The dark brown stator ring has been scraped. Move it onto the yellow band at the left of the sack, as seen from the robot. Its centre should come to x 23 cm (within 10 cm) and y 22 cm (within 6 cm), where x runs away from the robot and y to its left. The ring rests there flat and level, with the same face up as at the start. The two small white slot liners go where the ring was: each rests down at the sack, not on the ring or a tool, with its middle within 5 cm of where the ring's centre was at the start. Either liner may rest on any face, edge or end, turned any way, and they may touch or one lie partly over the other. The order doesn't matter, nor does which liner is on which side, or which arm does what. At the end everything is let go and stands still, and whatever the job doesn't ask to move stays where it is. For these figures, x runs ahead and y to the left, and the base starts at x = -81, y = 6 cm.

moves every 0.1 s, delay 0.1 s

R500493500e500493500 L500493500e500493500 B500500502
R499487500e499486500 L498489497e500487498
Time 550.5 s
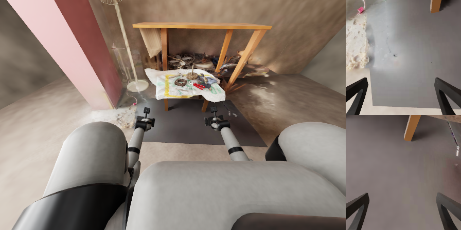C546 R582655386511563577598479503089e573604267 L445658385490565575598520496089e453604267

R499481500e499481500 L498483497e500481498
R499478500e499478500 L500481498e500478499
R499478500e499478500 L500480498e499478499
R500478500e499478500 L499479498e499478499
R499478500e499478500 L498479498e500478499
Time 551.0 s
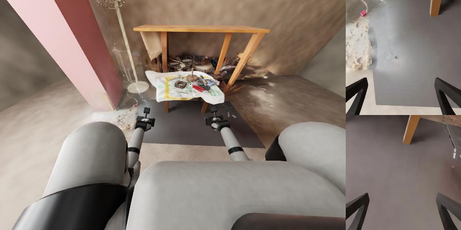C546 R582655386511563577598479503089e573605267 L445658385490565575598520496089e453605267

R499477500e499478500 L499480498e500478499
R499477500e499478500 L500480498e500478499
R500477500e499478500 L499479499e500478499
R500477501e500477500 L499479499e500478499
R499477501e499477500 L500479498e500478499
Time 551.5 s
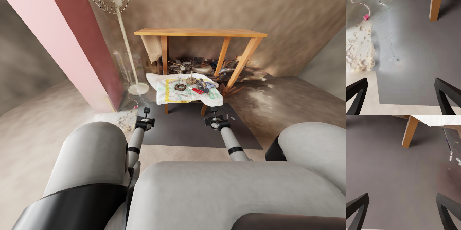C546 R582655386511563577598479503089e573605267 L445658385490565575598520496089e453605267

R499477500e499477500 L500480498e499478499
R499477500e499478500 L500480498e499477499
R500478500e499478500 L499479498e500478499
R499477500e499478500 L499479498e500478499
R499477500e499477500 L499480498e500478499
